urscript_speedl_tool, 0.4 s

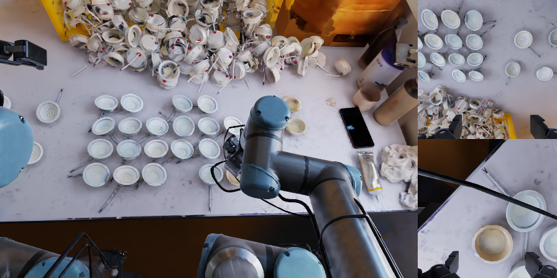R 162 782 298, 0 100 0, -71 0 70, 87. L -321 446 364, -5 88 47, -100 -2 -6, 88. Camera 861, 8 89 45, 100 -8 0

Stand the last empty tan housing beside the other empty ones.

speedl(in_tool([-0.001, -0.001, 0.003, 0.00, 0.00, 0.00]), a=5) # right
rq_move(1) # right
speedl(in_tool([0.000, 0.000, 0.000, 0.00, 0.00, 0.00]), a=5) # left
rq_move(0) # left
